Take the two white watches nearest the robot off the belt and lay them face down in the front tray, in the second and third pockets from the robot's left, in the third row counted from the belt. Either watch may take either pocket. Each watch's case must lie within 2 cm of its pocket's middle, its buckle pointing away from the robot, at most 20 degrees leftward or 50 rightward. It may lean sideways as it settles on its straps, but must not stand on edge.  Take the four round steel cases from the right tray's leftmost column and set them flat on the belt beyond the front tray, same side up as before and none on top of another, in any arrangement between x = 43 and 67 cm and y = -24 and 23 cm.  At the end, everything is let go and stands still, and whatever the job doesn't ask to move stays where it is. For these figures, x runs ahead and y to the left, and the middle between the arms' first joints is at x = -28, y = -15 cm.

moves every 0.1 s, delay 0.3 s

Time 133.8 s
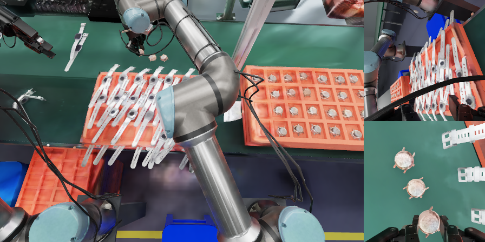C568 R450682413499600501457501410035 L389630363577550461455586522053

R500505500
R500511500
R500517500
R500522500
R500518500
R500517500
R500515500
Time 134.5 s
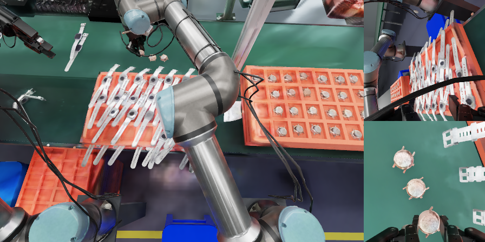C568 R450684413499600502457501410035 L389630363577550461455586522053

R500513500
R501512500
R501509499
R501507499
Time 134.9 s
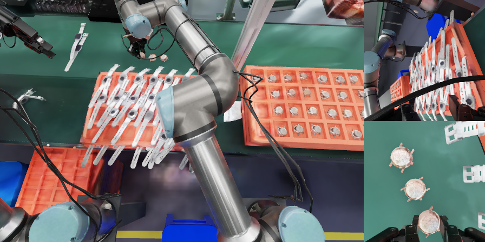C568 R450688413499600502457501410035 L389630363577550461455586522053

R500505500500501500514
R500503500500501500512
R500501500500501500512
R500501500500501500512
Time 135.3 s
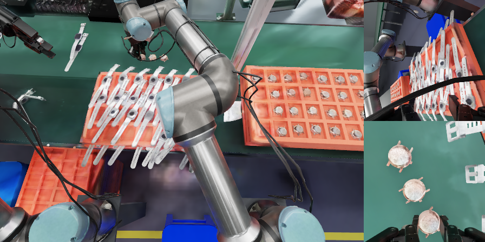C568 R450690413499600501457501410035 L389630363577550461455586522053

R500501500500500500512
hold
hold
hold
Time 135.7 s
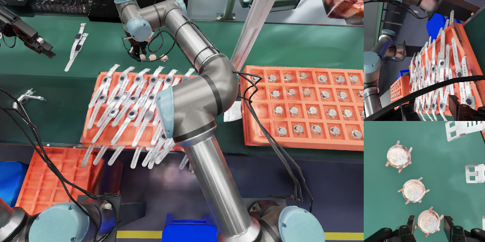C568 R450690413499600501456501410047 L389630363577550461455586522053

R500494500
R500488500
R500482500500500500513
R500477500500500500513
R500474500500500500513
R500471501500500500513
R500473501
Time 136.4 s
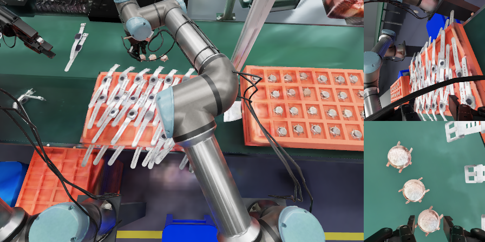C568 R450689413499600501456501410047 L389630363577550461455586522053

R500478501
R500484500
R500490500
R500493500
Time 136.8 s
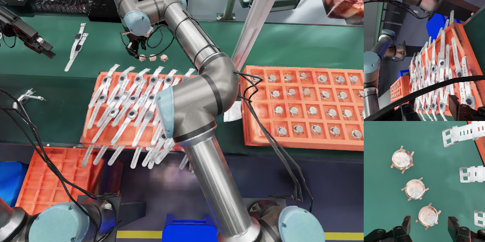C568 R450683413499600501456500410060 L389630363577550461455586522053

R500494500
R500495501
R500495501
R500497500
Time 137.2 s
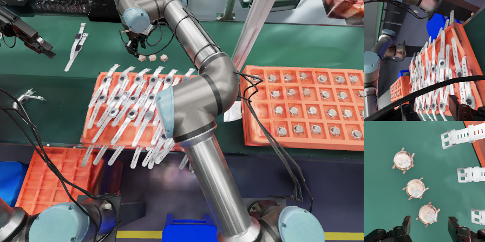C568 R450682413499600501456500410060 L389630363577550461455586522053

hold
hold
hold
hold
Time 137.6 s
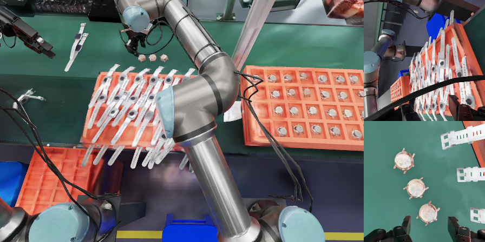C568 R450680413499600501456501410060 L389630363577550461455586522053

hold
hold
hold
hold
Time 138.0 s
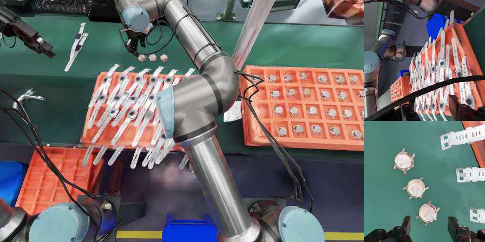C568 R450680413499600501456501410060 L389630363577550461455586522053

hold
R501498500
R504492498
R509482495
R515470490500499500500
R523457485
R530446478500497500500
R537437470500497500500
R544430460500496500500
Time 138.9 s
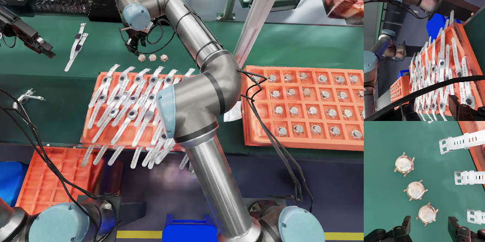C568 R452677411499600501456501410060 L389630363577550461455586522053

R550426450500496500500
R556424439500496500500
R562425428500495500500
R566429417500495500500
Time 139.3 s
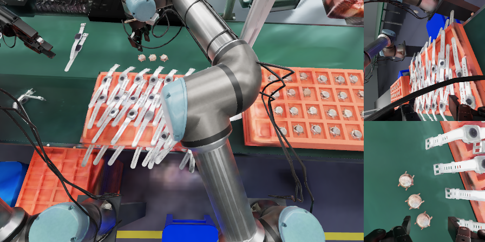C568 R461661403499600501459501409060 L389630363577550461455586522053

R552447432500496500500
R554453424500496500500
R557459416500496500500
R563463402500496500500
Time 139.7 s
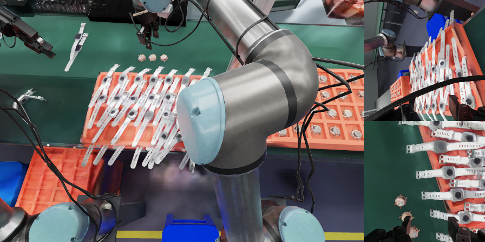C568 R475643387499600501462501407060 L389630363577550461455586522053

R567468390499495499500
R552479412499496500500
R552487407499496499500
R551495404500496500500
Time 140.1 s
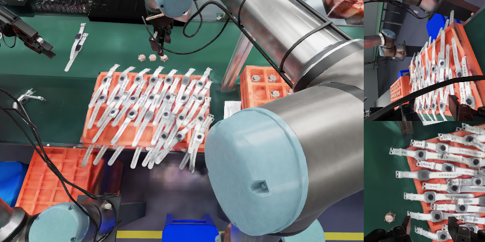C568 R487634369499600501465501406060 L389630363577550461455586522053

R553502396500496500500
R554509391500496500500
R552517391500496500500
R547524397500496500500
